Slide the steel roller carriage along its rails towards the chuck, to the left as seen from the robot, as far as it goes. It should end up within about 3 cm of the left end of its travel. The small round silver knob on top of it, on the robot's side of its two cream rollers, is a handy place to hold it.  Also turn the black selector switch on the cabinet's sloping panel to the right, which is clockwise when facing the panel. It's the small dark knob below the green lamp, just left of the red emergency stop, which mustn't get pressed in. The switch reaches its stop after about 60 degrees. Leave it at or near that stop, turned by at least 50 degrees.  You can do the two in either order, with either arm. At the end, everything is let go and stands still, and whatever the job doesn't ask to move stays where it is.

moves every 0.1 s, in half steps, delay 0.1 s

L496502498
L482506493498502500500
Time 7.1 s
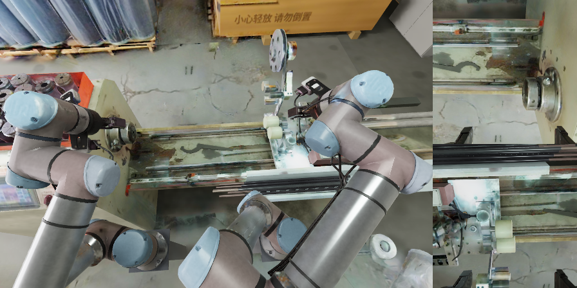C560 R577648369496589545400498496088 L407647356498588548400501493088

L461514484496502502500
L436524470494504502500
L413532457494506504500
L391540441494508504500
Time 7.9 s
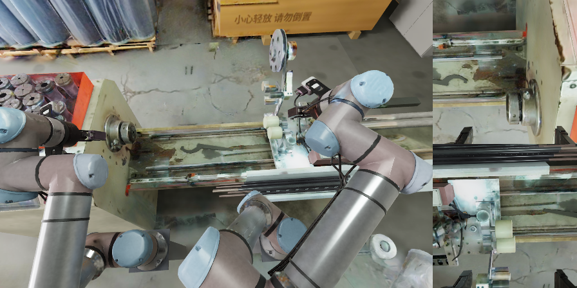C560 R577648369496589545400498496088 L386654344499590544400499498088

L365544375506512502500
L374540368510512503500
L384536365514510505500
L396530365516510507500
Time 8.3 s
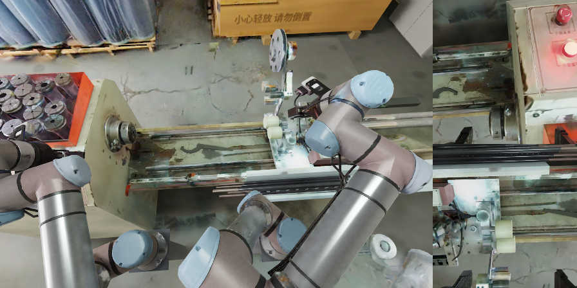C560 R577648369496589545400498496088 L372659331500589546400499503088

L410524370517508509500
L423520379517506511500
L438514394515504511500
L451512411513502511500
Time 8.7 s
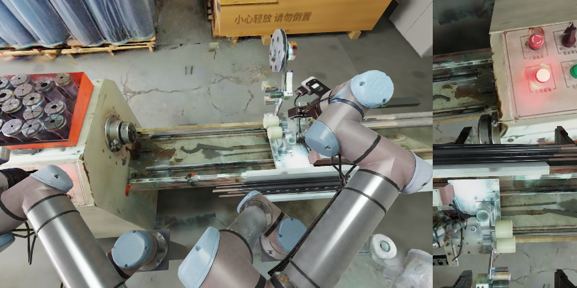C560 R577648369496589545400498496088 L360662316499585552400495506088

L466508434509502509500
L479506459506502506500
L488504475
L495502488
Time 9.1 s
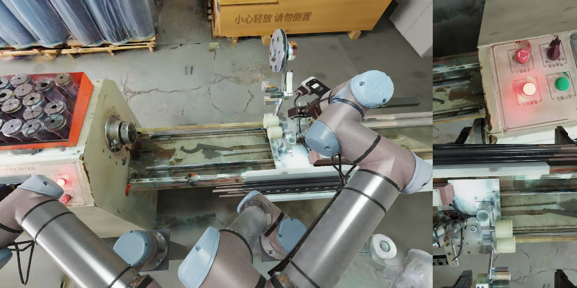C560 R577648369496589545400498496088 L356663307496583556401491507088

L496500494
hold
hold
hold
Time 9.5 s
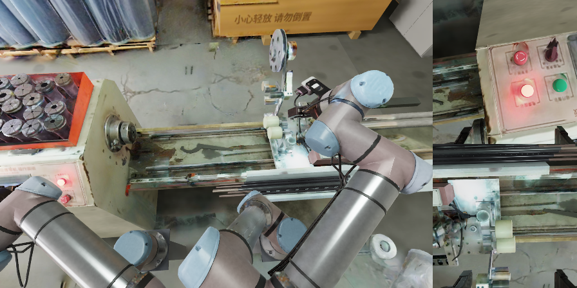C560 R577648369496589545400498496088 L355663306496583556401490507088

hold
L490510503502500500500
L463534508506506504500
L425572509509512509500
L389616505515520513500
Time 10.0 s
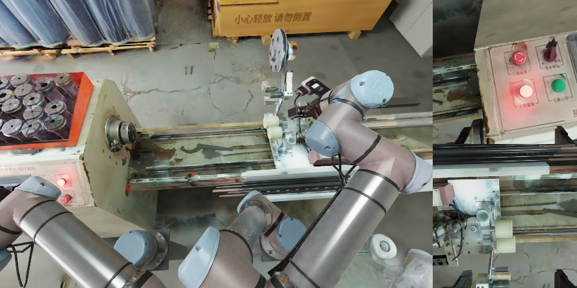C560 R577648369496589545400498496088 L353665306496582557401489508088

L366654492519526517500
L360680471523528523500
L371690454524528526500
L395676443522524525500
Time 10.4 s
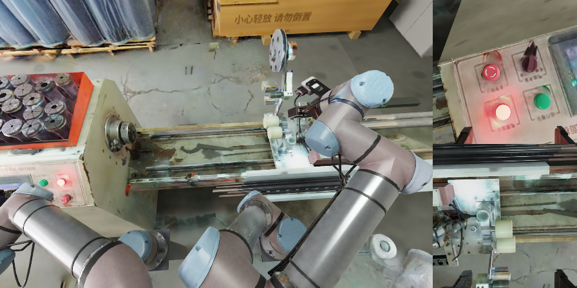C560 R577648369496589545400498496088 L336684306497577564403481518088

L425640447519518521500
L456594461513512515500
L478556475507506510500
L489530487504502506500
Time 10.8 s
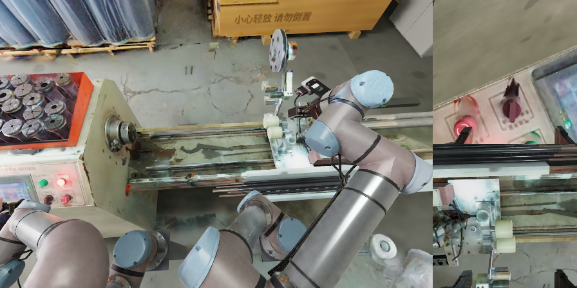C560 R577648369496589545400498496088 L328699300495572570407472523088

L496514494
L498506498
hold
hold
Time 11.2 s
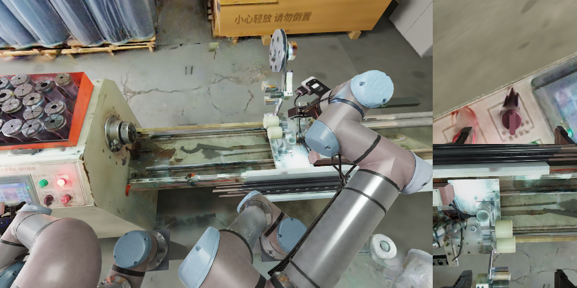C560 R577648369496589545400498496088 L327701299494571570407470523088

R507512508498500500500
R530548528488500501500
R559604556476500501500
R583672581464500502500
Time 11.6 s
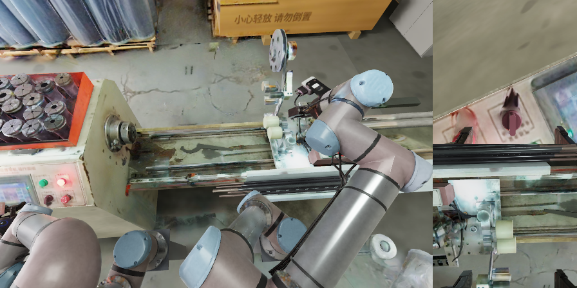C560 R579651370496590543400498496088 L327701299494571570407470523088

R596738598452498499500
R577704581460498500500
R569742576454496497500
R556764566452494495500
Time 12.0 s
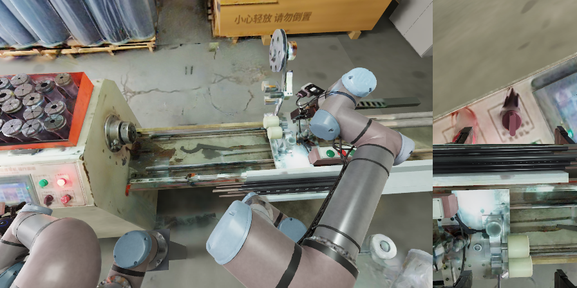C560 R589673380496596529400497496088 L327701299494571570407470523088

R539714549462496496500
R530726538460494494500
R518710525464494494500
R511678517470496494500
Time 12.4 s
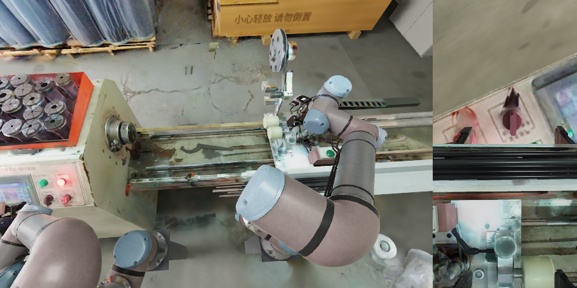C560 R595704387498600510400498494088 L327701299494571570407470523088

R505628508478496495500
R502580504486498497500
R500544500492498498500
R500522500
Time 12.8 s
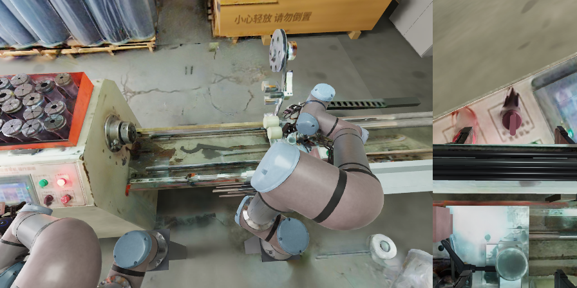C560 R596718389499600501400500493088 L327701299494571570407470523088

R500510500
R500506500
hold
hold
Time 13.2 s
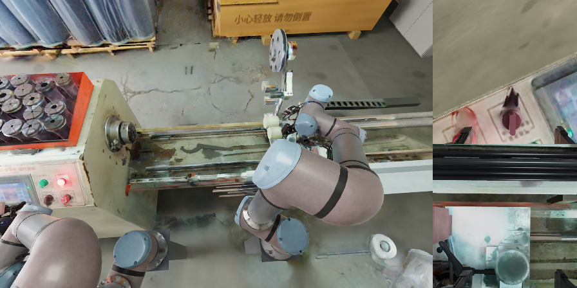C560 R596720389500600500400500492088 L327701299494571570407470523088

hold
hold
hold
R500506500500500500478 L500506506500500500460
R500512498500500500478 L499510510500500500460
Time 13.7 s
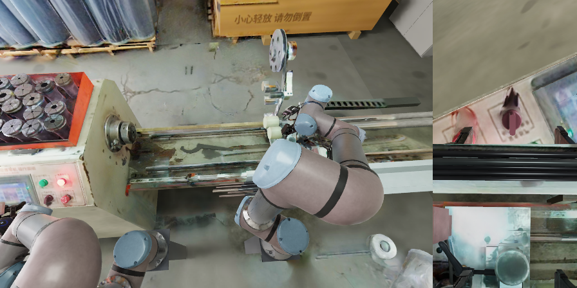C560 R596720389500600500400500492088 L327701299494571570407470523088

R500518498500500500478 L499514514500500500460
R500522498 L501518516
R500524498500500500488 L501518516500500498460
R500522500 L501518516500500498467
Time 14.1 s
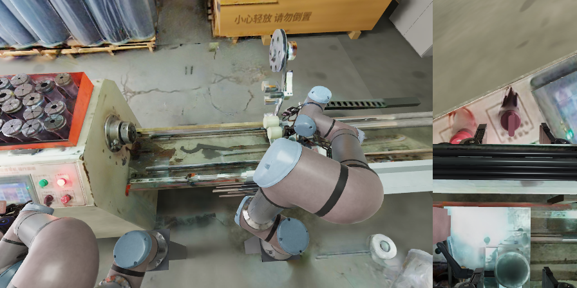C560 R596722388500600500400500492066 L327702301494571570408469523047

R502520500 L501516514500500498479
R502518500 L501514512500500498479
R502516498 L501514512500500498487
R502514498 L501512510
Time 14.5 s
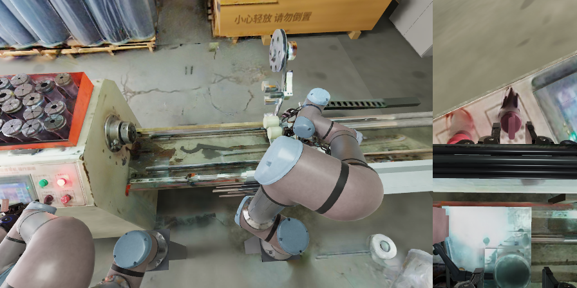C560 R596725388500600500400500492066 L327704302494571570407470523027

R500514498 L501512510
R500512500 L502510508
R500512500 L502510508
R500510500 L502510508
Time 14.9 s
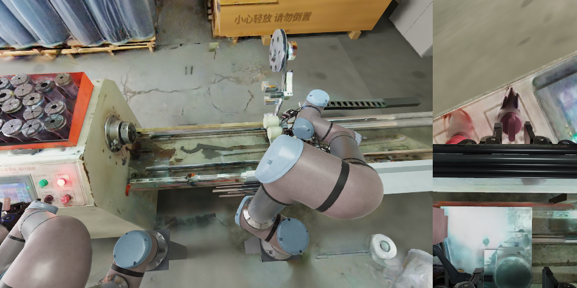C560 R596726388500600500400500492066 L326704303494571570407470523027

R500510500 L502510506
R500510500 L502510506
R500510500 L502510506
R500510500 L502508506
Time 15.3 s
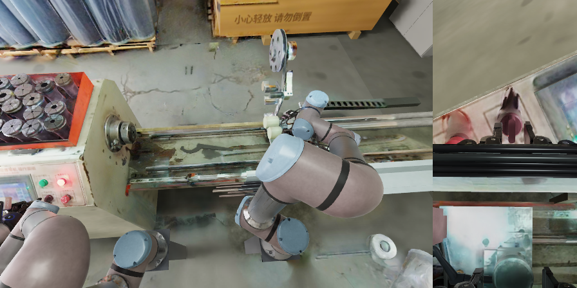C560 R596727388500600500400500492066 L326705304494571570407470523027

R500508500 L502508506
R500508498 L502508506
R500508498 L502508506
R502508498 L502508506
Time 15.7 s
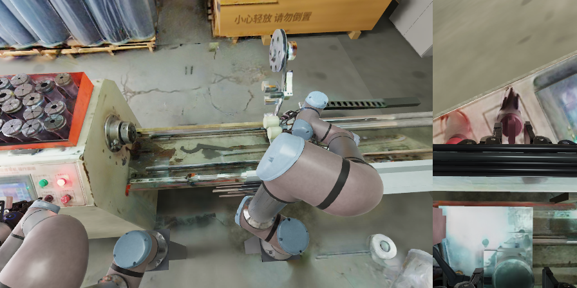C560 R596728388500600500400500492066 L326706305494571570407470523027

R502508500 L502508506
R502508500 L502508504
R502506500 L502508502
L502506502
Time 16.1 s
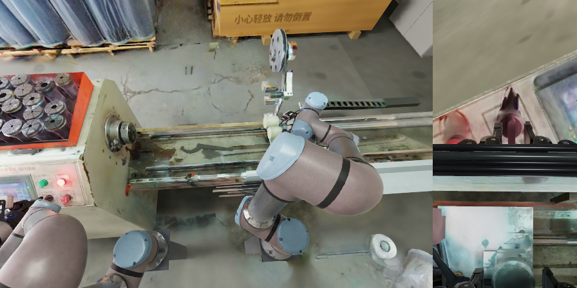C560 R596729388500600500400500492066 L326706306494571570407470523027

L504506500
L504504500
L502504500
hold
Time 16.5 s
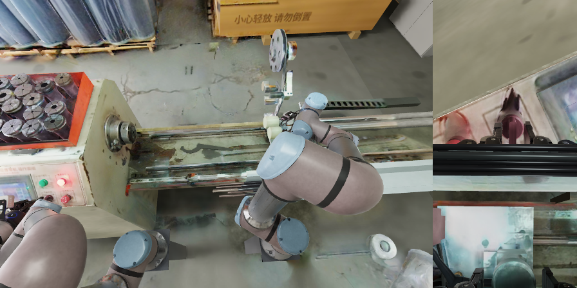C560 R596729388500600500400500492066 L327707306495571570407470523027

hold
hold
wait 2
R500500500500500500460 L500498500498532532483
R500500500500500500460 L500498500496562562483
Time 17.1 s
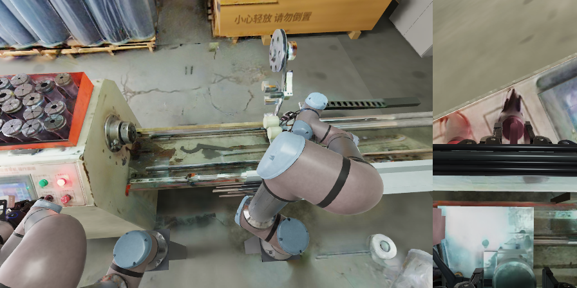C560 R596730388500600500400500492066 L327707306495571570408470524027

R500500500500500500460 L500498500492590590483
L500498500491608608490
R500500500500500500460 L500500500491618618495
R500500500500500500460 L500498500490624622500
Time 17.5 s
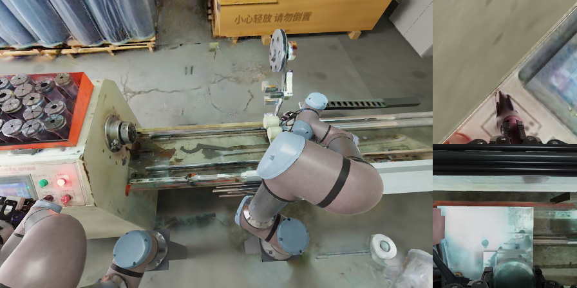C560 R596730388500600500400500492046 L327707306495571570440442555010

R500500500500500500460 L500498500494596594500
R500500500500500500460 L500498500496566566500
L500498500498538538500
L500498500499520520500
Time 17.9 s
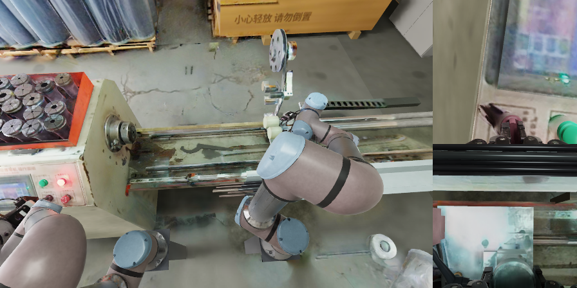C560 R596730388500600500400500492046 L327707306495571570488430570011

L500498500499510510500
R488500499 L500498500500504506540
R476500499 L500498500500502502540
R464500498 L500498500500500500540
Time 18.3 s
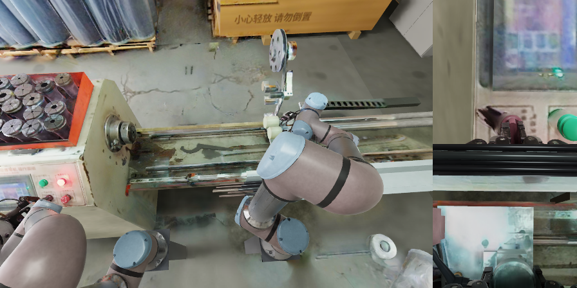C560 R596730388500600500400500492046 L327707306495571570494430571011

R452500497 L500498500500498500540
R448500497 L500500500500498498540
R446500497 L500500500500498498540
R446498497 L500500500500498498538
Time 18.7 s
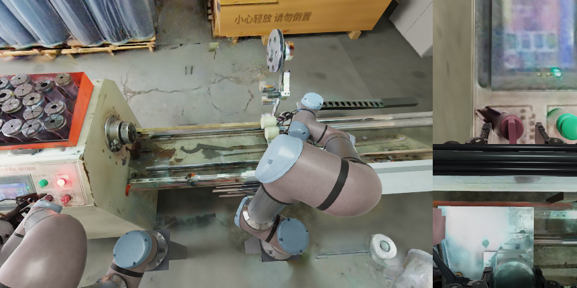C560 R591730388500600500400500492046 L327707306495571570495430571050

R446500497 L500502500500500498538
R446500497 L500494494500500500529
R446500497 L501488488500500500515
R446500497 L501480480
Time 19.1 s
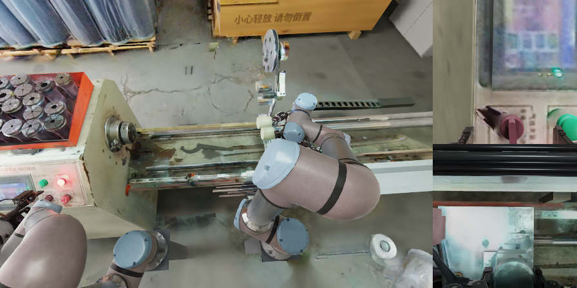C560 R585730387500600500400500492046 L327707306495571570494430571088

R446500497 L499474476
R446500497 L500472474
R446498497 L500470472
R446498497 L500470472
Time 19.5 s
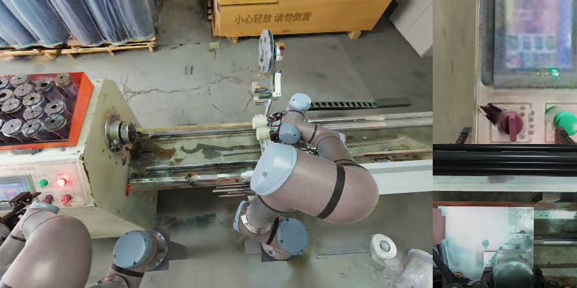C560 R579730387500600500400500492046 L327704303495571570493430571088

R446500497 L500470472
R446500497 L500470472
R446500495 L502470472
R446500497 L502470472
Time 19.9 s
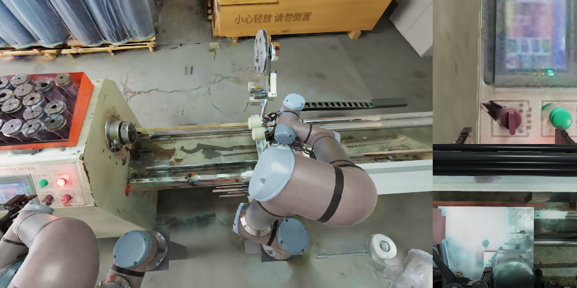C560 R573730386500600500400500492046 L327701299495571570493430571088

R446500497 L502470472
R446500495 L500470472
R446500495 L500470472
R446500495 L500470472
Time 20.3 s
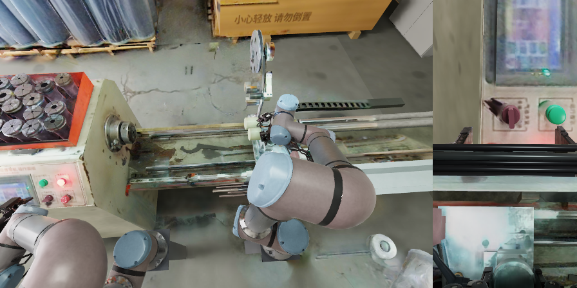C560 R567730386500600500400500492046 L328697296495571570493430571088

R448500495 L500470474
R448500495 L501476480
R446500495 L501484486
R446500495 L500490492
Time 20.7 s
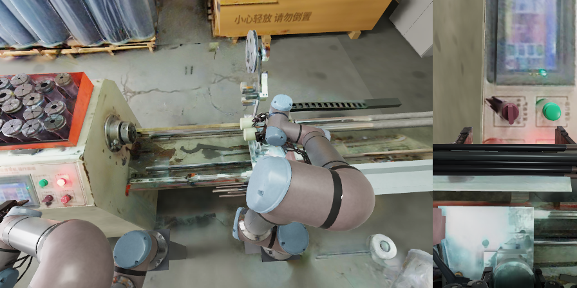C560 R561730385500600500400500492046 L328694293495571570493430571088

R446500495 L498494496
R446500495 L498496498
R446500495 L498496498
R446500495
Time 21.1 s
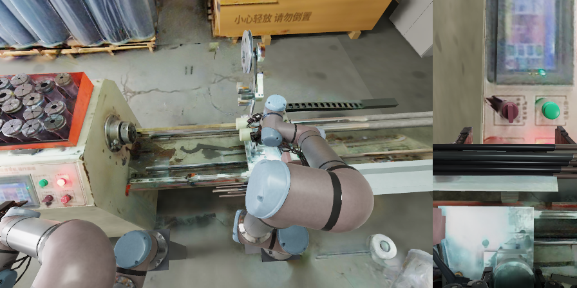C560 R555730385500600500400500492046 L328694293495571570494430571088

R446500495
R446500495
R446500495
R446500495
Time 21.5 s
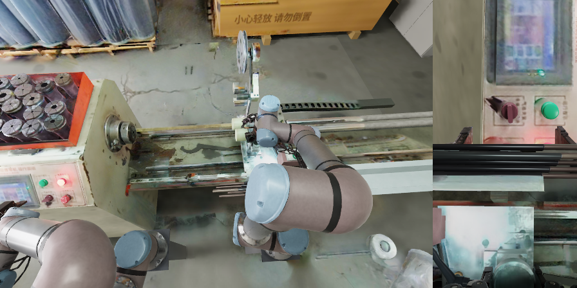C560 R549730385500600500400500492046 L328694293495571570494430571088

R446500495
R446500495
R446500495
R446500495
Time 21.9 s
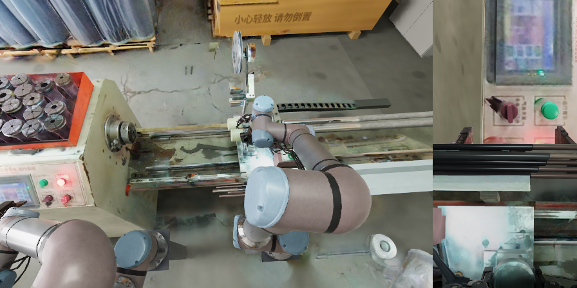C560 R543730384500600500400500492046 L328694293495571570494430571088

R448500495
R448500495
R448500495
R448500495
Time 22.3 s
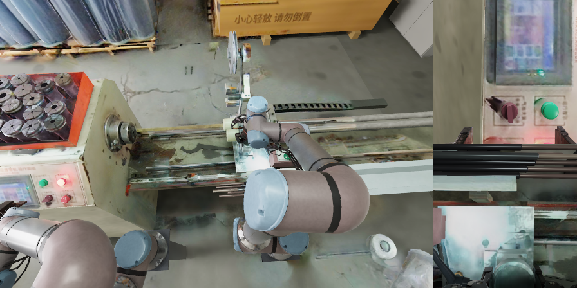C560 R537730384500600500400500492046 L328694293495571570494430571088

R446500495
R446500495
R446500495
R446500495
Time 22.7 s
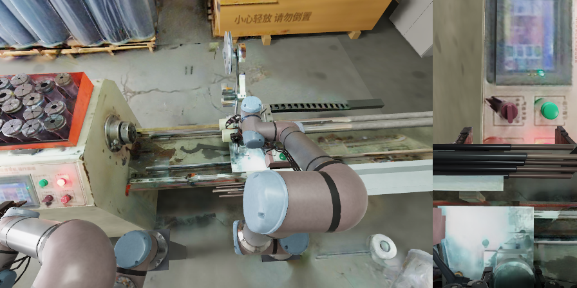C560 R532730383500600500400500492046 L328694293495571570494430571088

R448500495
R448500495
R446500495
R446500495
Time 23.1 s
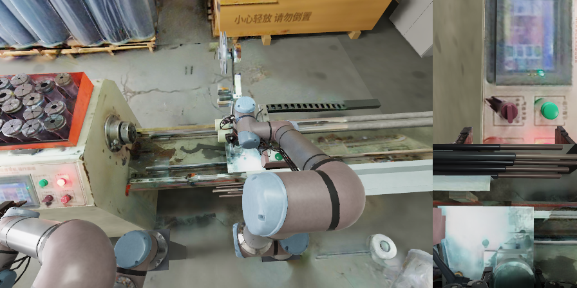C560 R526730383500600500400500492046 L328694293495571570494430571088

R446500495
R446500495
R446500495
R446500495
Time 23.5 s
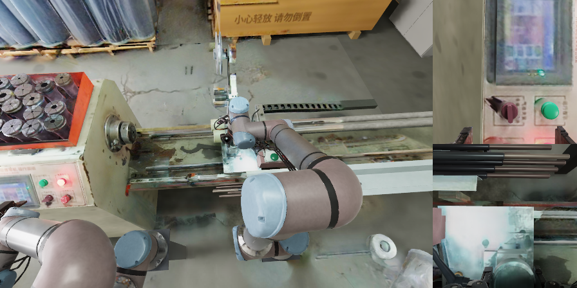C560 R520730382500600500400500492046 L328694293495571570494430571088

R446500495
R446500495
R446500495
R446500495
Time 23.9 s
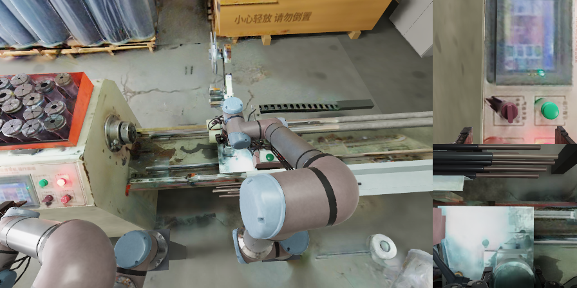C560 R515730382500600500400500492046 L328694293495571570494430571088

R446500495
R446500495
R446500495
R446500495
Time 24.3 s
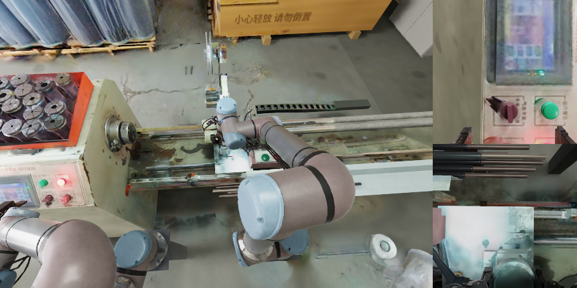C560 R508730381500600500400500492046 L328694293495571570494430571088

R448500495
R448500495
R448500495
R446500495
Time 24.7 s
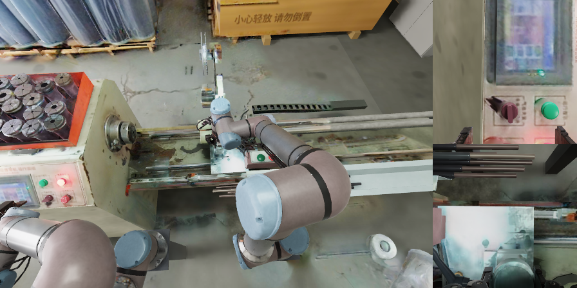C560 R503729381500600500400500492046 L328694293495571570494430571088

R446500495
R446500495
R446500495
R446500495
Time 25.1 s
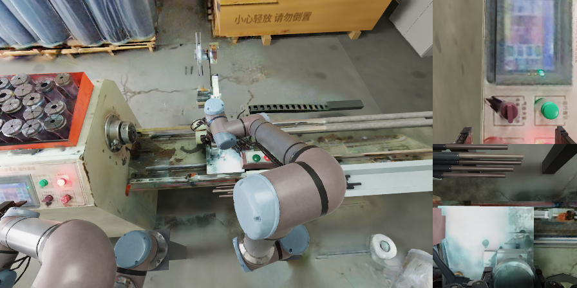C560 R496729381500600500400500492046 L328694293495571570494430571088

R446500495
R446500495
R446500495
R446500495
